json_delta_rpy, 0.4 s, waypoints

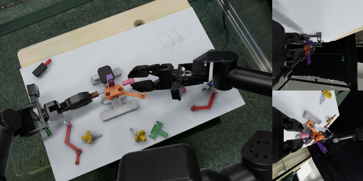R 430 -79 75, 36 87 -34, 70 -2 71, 27. L 431 97 77, 2 -100 -2, -1 -2 100, 20. Camera 131 40 1046, 25 -12 -96, -39 -92 1

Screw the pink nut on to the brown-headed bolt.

{"right": {"position": {"x": 0.2, "y": -0.8, "z": 0.4}, "rotation": {"roll": 0.0, "pitch": -0.1, "yaw": 0.0}, "grip": 0.00}, "left": {"position": {"x": 1.5, "y": -5.5, "z": -0.2}, "rotation": {"roll": 0.0, "pitch": -1.7, "yaw": -1.1}, "grip": 0.00}}
